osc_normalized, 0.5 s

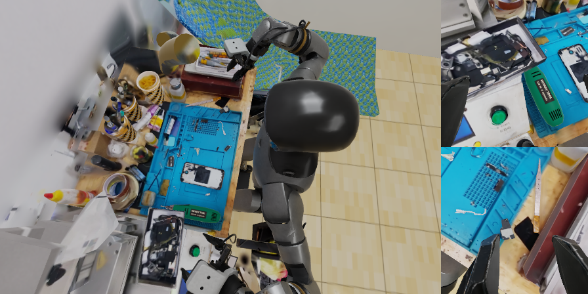R 169 -259 196, 50 30 -81, 51 -86 -1, 39. L 165 278 258, 75 -31 -59, -37 -93 3, 82. Camera 127 175 776, 5 -29 -96, -98 -18 0

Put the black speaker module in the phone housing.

[0.020, 0.116, -0.656, -0.317, 0.382, 0.294, 0.06, 0.000, 0.000, 0.000, 0.000, 0.000, 0.000, -1.00]
